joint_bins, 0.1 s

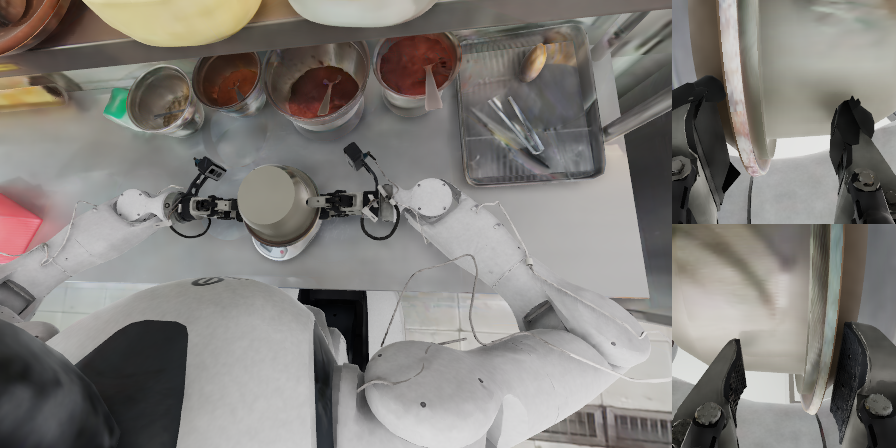R joints -61 -29 35 -105 48 -20 48, 291 -57 113, 2 100 -3, 6 -3 -100, 46. L joints 56 -26 -25 -99 -55 -33 -52, 287 110 112, 1 -100 -2, -5 -2 100, 50. Camera 147 -201 696, 17 15 -97, 2 -99 -15

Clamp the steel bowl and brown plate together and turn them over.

127 128 127 129 129 129 128 87 128 127 129 130 126 129 127 96
